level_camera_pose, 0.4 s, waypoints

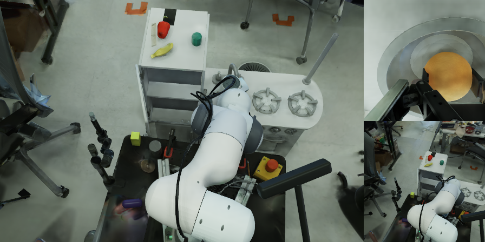R 216 1494 866, 7 96 28, -97 0 25, 54. Camera 1106, 0 89 46, 100 0 0
R554874467507596528403500525054

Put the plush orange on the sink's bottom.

R554873467507596528403500525082
